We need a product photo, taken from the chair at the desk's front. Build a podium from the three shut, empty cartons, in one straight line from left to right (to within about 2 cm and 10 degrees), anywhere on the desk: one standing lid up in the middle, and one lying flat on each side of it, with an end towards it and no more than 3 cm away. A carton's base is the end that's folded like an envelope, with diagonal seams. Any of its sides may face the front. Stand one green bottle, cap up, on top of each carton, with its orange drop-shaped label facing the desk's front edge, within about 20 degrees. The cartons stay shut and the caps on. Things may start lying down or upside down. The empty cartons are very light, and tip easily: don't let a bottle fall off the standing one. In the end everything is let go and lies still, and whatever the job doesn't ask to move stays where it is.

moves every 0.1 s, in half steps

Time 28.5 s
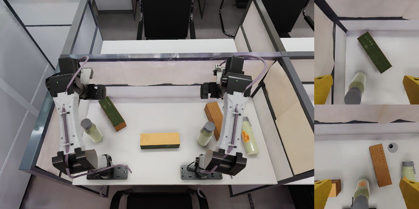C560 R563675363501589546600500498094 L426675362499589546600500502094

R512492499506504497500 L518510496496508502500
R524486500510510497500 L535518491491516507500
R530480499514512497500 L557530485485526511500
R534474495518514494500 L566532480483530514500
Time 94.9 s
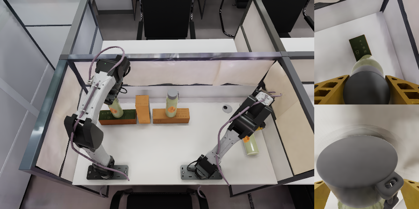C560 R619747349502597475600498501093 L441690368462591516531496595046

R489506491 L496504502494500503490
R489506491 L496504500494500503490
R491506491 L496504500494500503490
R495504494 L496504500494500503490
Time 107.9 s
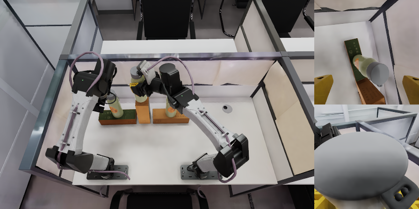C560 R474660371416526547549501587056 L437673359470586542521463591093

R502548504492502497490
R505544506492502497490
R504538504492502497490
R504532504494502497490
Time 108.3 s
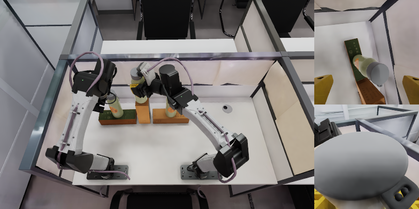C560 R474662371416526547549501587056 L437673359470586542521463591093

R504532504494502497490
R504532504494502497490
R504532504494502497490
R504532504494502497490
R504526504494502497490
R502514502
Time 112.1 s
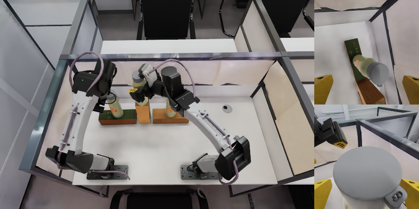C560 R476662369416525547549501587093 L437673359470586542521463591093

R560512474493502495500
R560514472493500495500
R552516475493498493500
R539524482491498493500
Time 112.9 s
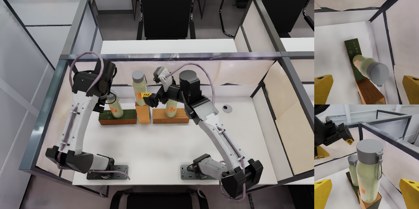C560 R490656360415524548549501587093 L437673359470586542521463591093

R508530499491500493500
R508526499493500493500
R510524497491502493500
R510524497491502493500
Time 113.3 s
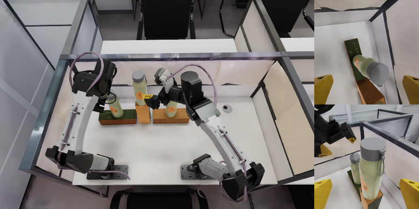C560 R491656358415525547549501587093 L437673359470586542521463591093

R508522499491502495500
R506522503491502495500
R505526508491502493500
R503528510491502493500
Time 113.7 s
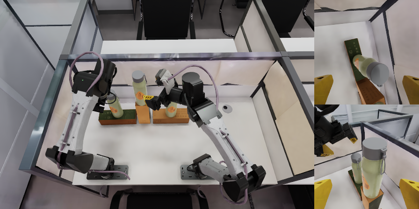C560 R491655356415525547549501587093 L437673359470586542521463591093

R503526512491502493500
R503526512491502495500
R501526512491502495500
R501526510493502495500
R501524510493502495500
R501526512491502495500
R501526512491502495500
R501526512491502493500
R501526512491502493500
R501526512491502495500
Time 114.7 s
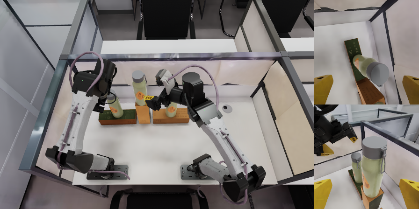C560 R492655356415525547549501587093 L437673359470586542521463591093

R501524512493502495500
R501524512493502495500
R501524512493502495500
R501526512493502495500
R501524512493502495500
R499524512493502495500
R499524512493502495500
R499524512493502495500
R499524512493502495500
R499524512493502495500
R499524510493502495500
R501520508493502495500
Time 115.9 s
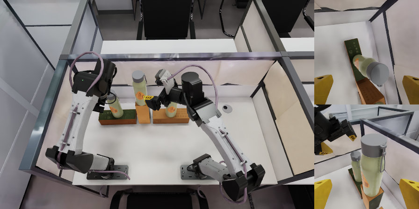C560 R491657357416527546549503587093 L437673359470586542521463591093

R503512506
R503508506
R503506506
R501506506
R500504504
R500504504
R500504504
R500504504
R500504504
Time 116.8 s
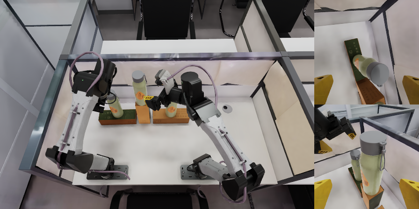C560 R491658357416528546549503587093 L437673359470586542521463591093

R502504504
hold
hold
hold
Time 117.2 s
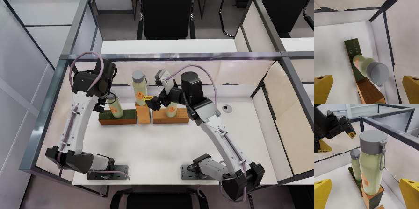C560 R491658357416529546549503587093 L437673359470586542521463591093

hold
hold
hold
hold
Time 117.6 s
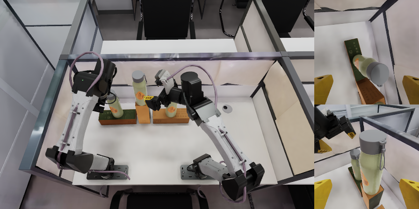C560 R491658357416529546549503587093 L437673359470586542521463591093

done
